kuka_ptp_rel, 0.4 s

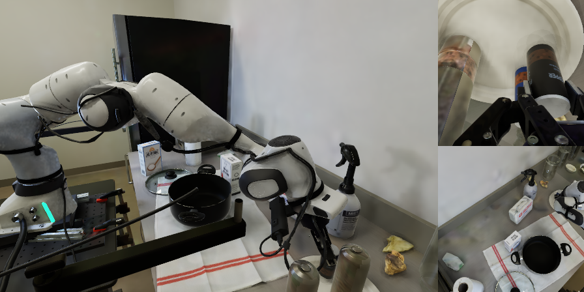R joints -34 66 -4 -60 6 153 -3, 703 -516 87, 35 -26 -90, 59 81 0, 39. Camera 258 -797 564, 38 85 -36, 91 -41 0

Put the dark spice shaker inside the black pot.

PTP_REL {A1 0.06, A2 -1.59, A3 -0.06, A4 -0.89, A5 -0.04, A6 -0.72, A7 0.00}
GRIP(0.0)
